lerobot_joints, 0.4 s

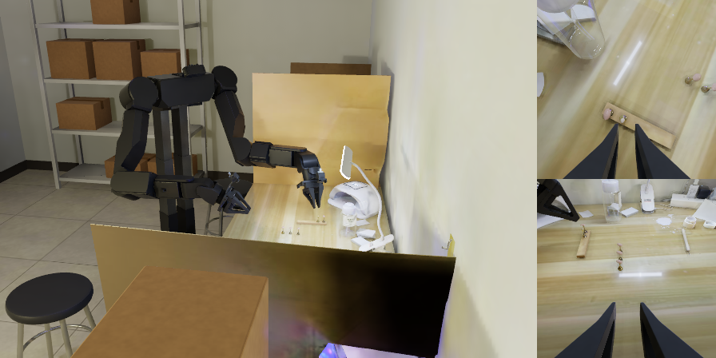R joints -25 24 33 -85 -34 8 30, 537 -90 90, 72 55 -42, 61 -79 -1, 23. L joints 48 13 35 55 -30 -42 -60, 646 156 74, 51 -21 -83, -37 -93 1, 15. Camera 1806 -1099 797, -71 62 -34, 66 75 0
{"right_j1.pos": -24.9, "right_j2.pos": 23.7, "right_j3.pos": 33.4, "right_j4.pos": -85.4, "right_j5.pos": -33.6, "right_j6.pos": 8.3, "right_j7.pos": 30.1, "right_grip.pos": 23, "left_j1.pos": 47.6, "left_j2.pos": 12.5, "left_j3.pos": 34.9, "left_j4.pos": 54.8, "left_j5.pos": -29.9, "left_j6.pos": -41.7, "left_j7.pos": -60.2, "left_grip.pos": 15}

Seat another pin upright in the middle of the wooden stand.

{"right_j1.pos": -24.9, "right_j2.pos": 23.7, "right_j3.pos": 33.4, "right_j4.pos": -85.4, "right_j5.pos": -33.6, "right_j6.pos": 8.3, "right_j7.pos": 30.1, "right_grip.pos": 24, "left_j1.pos": 47.9, "left_j2.pos": 12.4, "left_j3.pos": 35.2, "left_j4.pos": 55.3, "left_j5.pos": -29.8, "left_j6.pos": -41.7, "left_j7.pos": -60.6, "left_grip.pos": 16}
